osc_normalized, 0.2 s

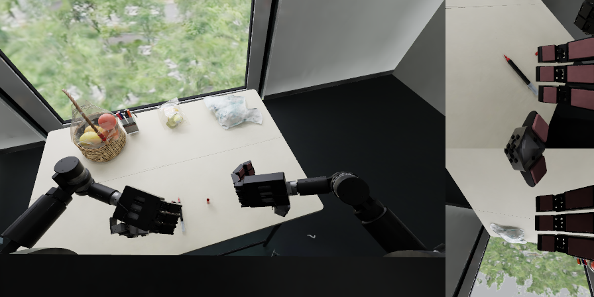R 495 -112 120, 4 23 -97, 61 76 20, 32, tips -22 93 159, -36 125 154, -39 145 129, -36 165 104. L 340 231 81, -73 -28 -63, -40 92 5, 32, tips -18 -100 157, -29 -128 146, -38 -150 124, -38 -168 97. Base. Camera 113 3 863, 59 2 -81, 1 -100 -1

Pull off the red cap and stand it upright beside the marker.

[0.000, 0.000, 0.000, 0.000, 0.000, 0.000, 0.46, 0.000, 0.000, 0.000, 0.000, 0.000, 0.000, 0.000, 0.000, 0.000, 0.000, 0.000, 0.000, -0.094, 0.187, 0.084, 0.000, 0.000, 0.000, 0.49, 0.000, 0.000, 0.000, 0.000, 0.000, 0.000, 0.000, 0.000, 0.000, 0.000, 0.000, 0.000, 0.000, 0.000, 0.000]
